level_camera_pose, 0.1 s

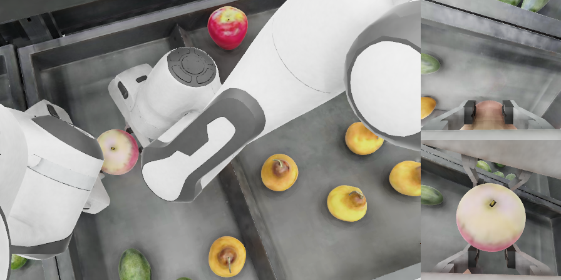R -137 805 352, -40 92 1, -54 -25 81, 34. L -218 802 301, 28 94 20, -49 -4 87, 34. Camera 955, 0 92 40, 100 0 0
R466701338460592501446475581034 L446700325528594520451496587034

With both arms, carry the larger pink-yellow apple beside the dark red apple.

R464702336459591502447475581036 L448700327529594518451499587036
